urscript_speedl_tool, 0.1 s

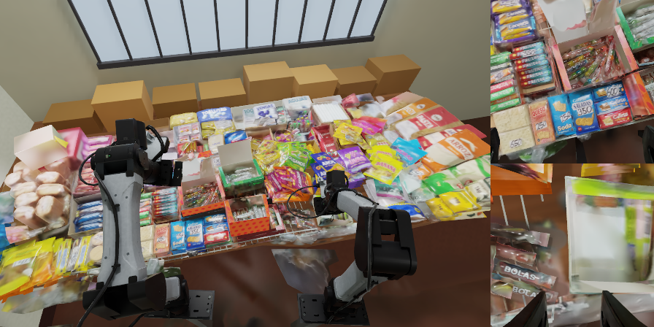R 312 841 456, 7 93 36, 99 -10 4, 38. L -239 555 406, 2 87 49, 100 0 -3, 98. Camera 971, 0 78 63, 100 0 0

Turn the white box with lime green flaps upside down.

speedl(in_tool([0.016, 0.001, 0.058, 0.00, 0.02, 0.03]), a=5) # right
rq_move(155) # right
speedl(in_tool([0.000, 0.000, 0.000, 0.00, 0.00, 0.00]), a=5) # left
rq_move(0) # left
